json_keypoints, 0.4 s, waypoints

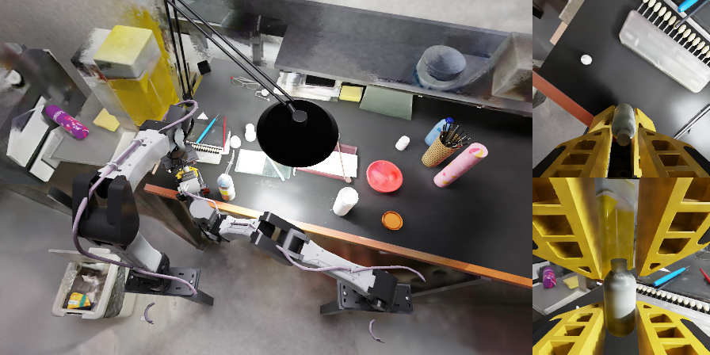R 341 295 63, 90 42 13, 43 -90 1, 21. L 343 296 109, 21 13 -97, 50 -87 -1, 21. Camera -99 -1 908, 46 3 -89, 7 -100 0
{"right": {"points": [233.2, 243.6, 47.5, 332.0, 313.0, 62.9, 349.5, 276.1, 63.2]}, "left": {"points": [317.8, 280.6, 224.9, 353.2, 278.2, 108.4, 332.4, 314.0, 108.7]}}

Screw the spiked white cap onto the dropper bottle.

{"right": {"points": [233.2, 243.6, 47.5, 335.5, 305.6, 63.0, 345.9, 283.5, 63.2]}, "left": {"points": [316.0, 280.3, 235.3, 351.7, 277.5, 118.8, 330.3, 314.0, 119.1]}}
